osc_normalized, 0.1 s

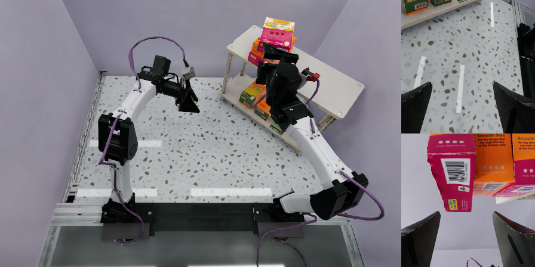R 443 -191 440, 99 -16 -4, -5 -2 -100, 71. L 394 35 226, -6 -94 -34, -92 -8 38, 86. Camera -139 44 962, 47 -3 -88, -1 -100 3

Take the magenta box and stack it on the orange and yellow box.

[0.023, -0.005, 0.004, 0.005, -0.005, 0.005, -0.66, 0.000, 0.000, 0.000, 0.000, 0.000, 0.000, -1.00]
